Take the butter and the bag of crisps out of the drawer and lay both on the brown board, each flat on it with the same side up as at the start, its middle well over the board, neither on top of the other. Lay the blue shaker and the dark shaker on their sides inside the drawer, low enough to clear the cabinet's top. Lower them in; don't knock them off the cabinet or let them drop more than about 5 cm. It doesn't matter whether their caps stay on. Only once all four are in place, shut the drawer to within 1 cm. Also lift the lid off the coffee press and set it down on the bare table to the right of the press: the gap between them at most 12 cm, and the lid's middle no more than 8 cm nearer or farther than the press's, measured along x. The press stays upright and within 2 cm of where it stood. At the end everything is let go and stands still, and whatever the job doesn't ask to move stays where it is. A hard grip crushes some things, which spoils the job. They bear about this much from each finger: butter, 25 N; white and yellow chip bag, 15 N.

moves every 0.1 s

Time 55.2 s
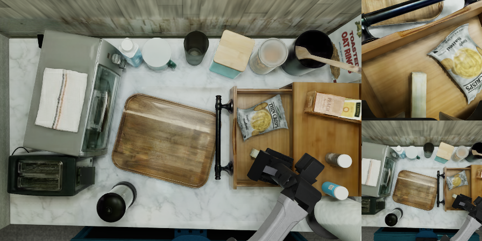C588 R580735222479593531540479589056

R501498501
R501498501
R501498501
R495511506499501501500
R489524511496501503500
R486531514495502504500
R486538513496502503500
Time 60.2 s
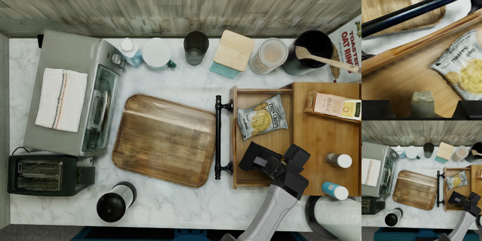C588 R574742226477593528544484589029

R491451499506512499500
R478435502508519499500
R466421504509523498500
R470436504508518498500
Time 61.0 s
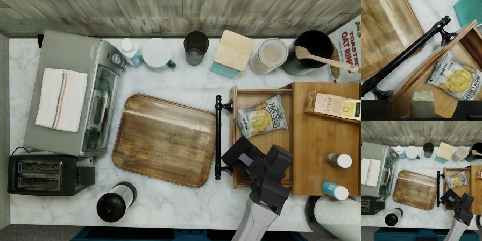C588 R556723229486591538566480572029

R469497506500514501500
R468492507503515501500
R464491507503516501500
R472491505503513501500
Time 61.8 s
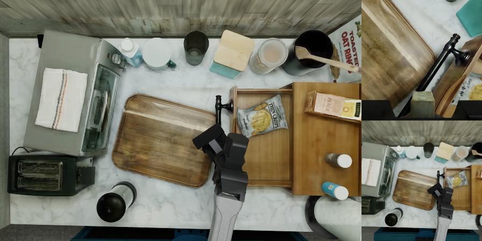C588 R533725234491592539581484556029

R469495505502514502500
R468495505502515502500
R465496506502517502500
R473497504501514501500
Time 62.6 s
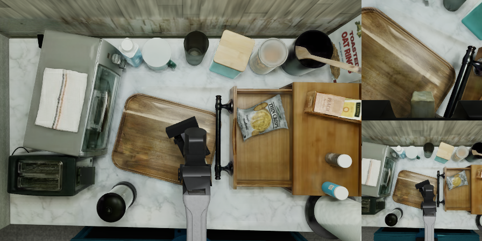C588 R512724237495591541592488538029

R470509511499513502500
R469514511498514502500
R464516511498516503500
R472515506497513502500
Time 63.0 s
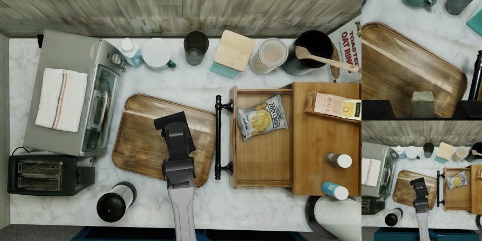C588 R499726241497591542596491526029

R470517505497512502500
R471519507497513502500
R467523508497514503500
R475521505497512502500
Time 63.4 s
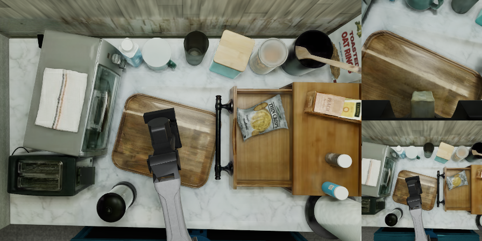C588 R488731243499591541598494517029

R474525503496511502500
R473526506497511502500
R470529509498512502500
R476526506498509502500
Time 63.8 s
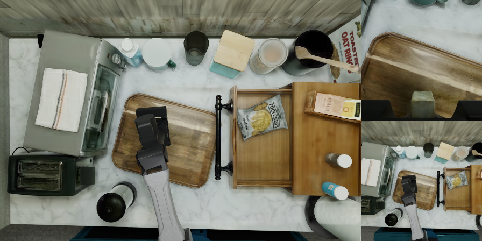C588 R480736245500592539599496509029

R475528506498509502500
R475528508499509502500
R474529511499510502500
R477527509499508502500
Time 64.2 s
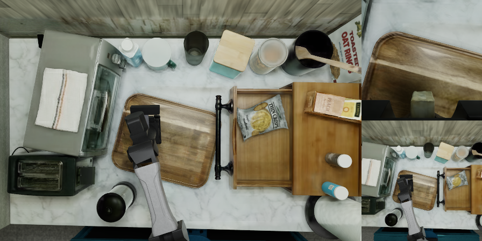C588 R471745246500593537600499502029

R484527506498506501500
R492525502497505500500
R497522504498504499500
R498520504498503499500
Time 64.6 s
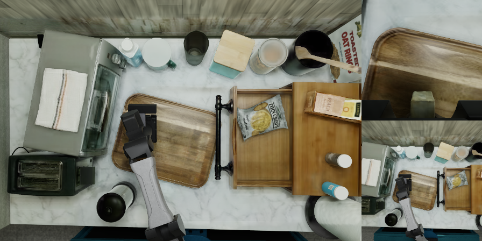C588 R468751247501594534600500498029

R498518504499503499500
R498516503
R498516502499502499500
R498517502
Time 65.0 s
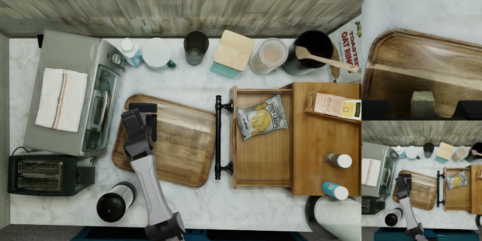C588 R467753248501594535600500496029

R498520500497501499500
R498519499497501498500
R498514500
R498509499
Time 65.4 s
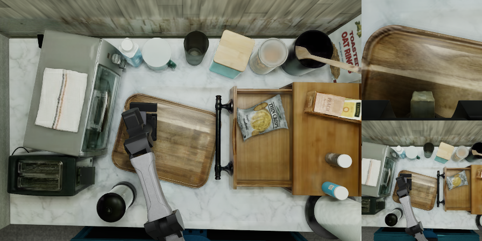C588 R467757248502594533600499496029

R498506499
R499506498
R500506498
R500506498
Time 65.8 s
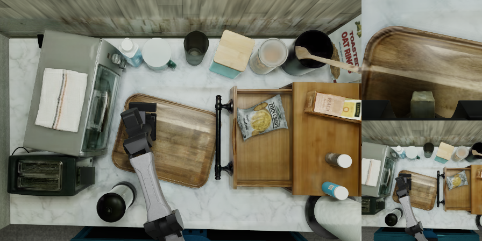C588 R467757248502594533600499495029

R500506498
R501504498
R501502499
hold
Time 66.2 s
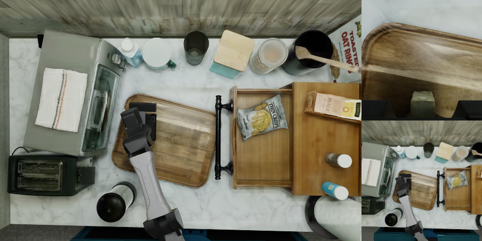C588 R467759248503595532600498495029

hold
hold
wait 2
R500500500500500501527
R500500500500500501527
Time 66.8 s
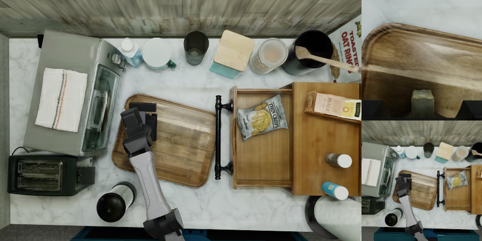C588 R467759248503595532600498495046

R500500500500500501519
hold
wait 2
R498478501506505503500
R498456502512510505500
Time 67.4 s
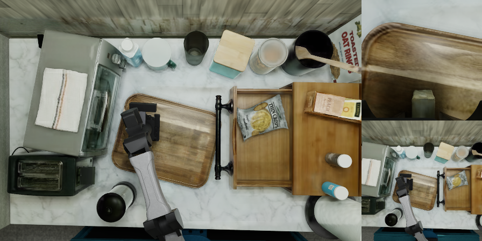C588 R467759247504595532600498493056

R498434504518514507500
R497412511525517508500
R495425515523513506500
R500432513521514506500
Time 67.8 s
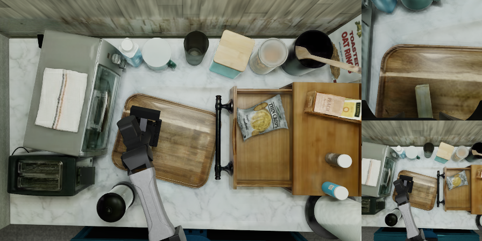C588 R466739248502588548598508481056

R507444508518516506500
R525453501516520506500
R540452499517522507500
R547456501517520508500
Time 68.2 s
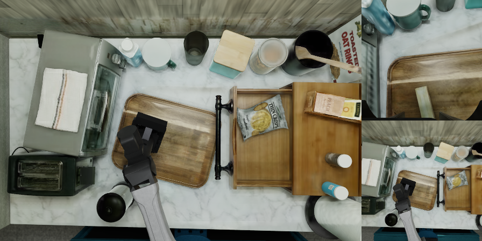C588 R471729246506582557593516468056

R554462506517519507500
R554471508515518507500
R539481506511513505500
R535484504510511504500
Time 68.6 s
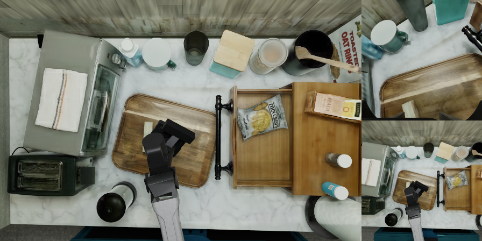C588 R487723247511576564585525454056

R536484502510510505500
R543482499510512505500
R537479500510510505500
R537477501511510505500
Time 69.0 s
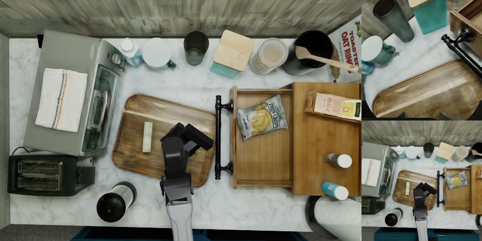C588 R498723246516574565579530447056

R535479500511509506500
R540482498510510506500
R535484498509509505500
R536483498509509505500
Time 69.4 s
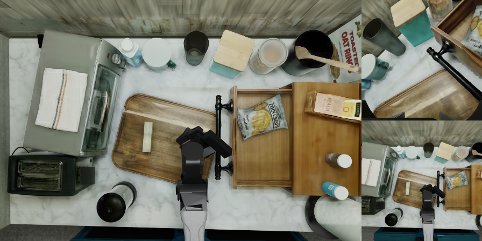C588 R511720246521570568571537440056

R535482498510509506500
R540482497510510506500
R534483497509509505500
R535483497509509505500
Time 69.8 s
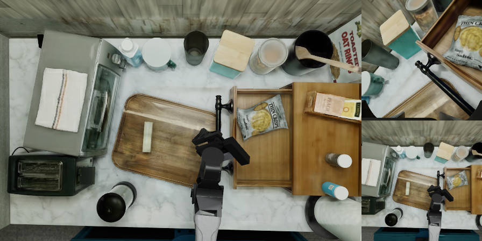C588 R523719245525567570562544435056

R534483497510509505500
R540483496510510506500
R534484496509509504500
R535483496509509504500
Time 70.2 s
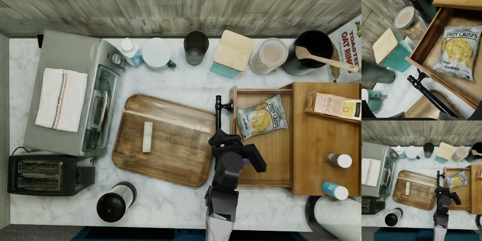C588 R536717244530565570553550432056

R533483496509508505500
R538482495510509506500
R534484495509508504500
R535485495509509504500
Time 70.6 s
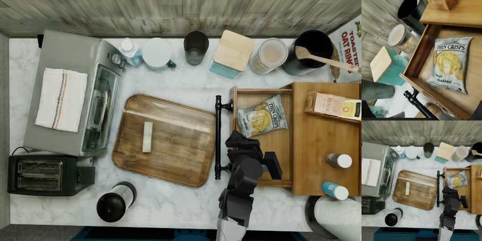C588 R548715243534562571543557430056

R533486496509509504500
R538486496509510505500
R533489496507509504500
R535496498508510505500
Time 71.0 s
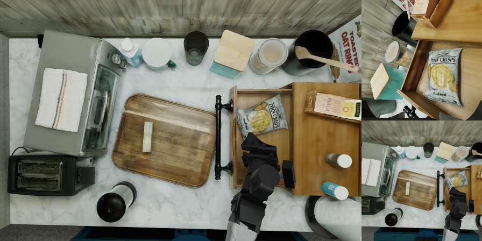C588 R559713241539559571533563430056

R535502502510512506500
R535507504510512506500
R535523504510515507500
R528534504509515507500
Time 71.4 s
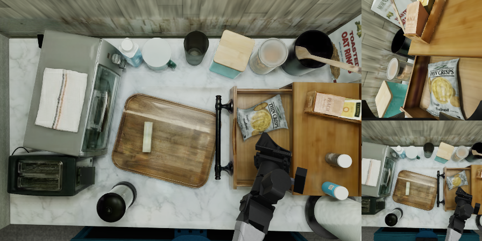C588 R568713242545554572523570433056

R522536505509515507500
R520530505508514505500
R520519505509513503500
R519512504508511501500
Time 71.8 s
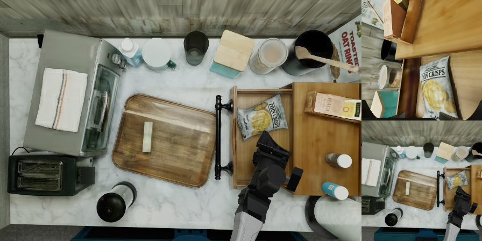C588 R571725243548554569510575435056

R517510503507510501500
R515511501505509501500
R513513500504508501500
R512515498503507501500
